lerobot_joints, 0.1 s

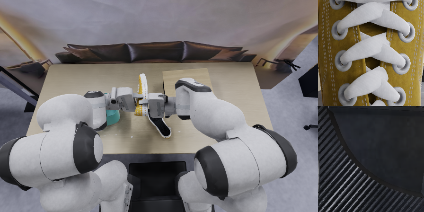R joints 12 -9 0 -156 100 97 -11, 354 49 306, 1 100 -1, -3 -1 -100, 67. L joints 35 -3 -28 -150 -85 85 102, 389 51 304, -1 -100 -1, 0 -1 100, 70. Camera -14 -26 1065, 44 -1 -90, -4 -100 -1
{"right_j1.pos": 12.0, "right_j2.pos": -8.8, "right_j3.pos": 0.0, "right_j4.pos": -155.9, "right_j5.pos": 100.3, "right_j6.pos": 97.4, "right_j7.pos": -10.9, "right_grip.pos": 86, "left_j1.pos": 34.8, "left_j2.pos": -3.0, "left_j3.pos": -28.3, "left_j4.pos": -149.8, "left_j5.pos": -84.8, "left_j6.pos": 85.3, "left_j7.pos": 102.3, "left_grip.pos": 90}

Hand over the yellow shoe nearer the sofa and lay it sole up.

{"right_j1.pos": 11.9, "right_j2.pos": -8.3, "right_j3.pos": -0.1, "right_j4.pos": -156.1, "right_j5.pos": 100.4, "right_j6.pos": 96.8, "right_j7.pos": -11.2, "right_grip.pos": 33, "left_j1.pos": 34.9, "left_j2.pos": -2.8, "left_j3.pos": -28.3, "left_j4.pos": -149.7, "left_j5.pos": -84.8, "left_j6.pos": 85.1, "left_j7.pos": 102.4, "left_grip.pos": 37}
